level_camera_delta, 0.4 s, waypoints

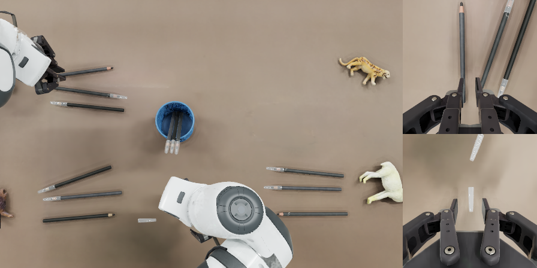R -32 845 -77, -28 96 -10, -39 -2 92, 39. L -336 835 247, 15 99 2, 15 0 -99, 19. Camera 883, 1 99 12, 100 -1 0

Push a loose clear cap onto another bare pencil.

R493506502498500501501 L505517511501499498501
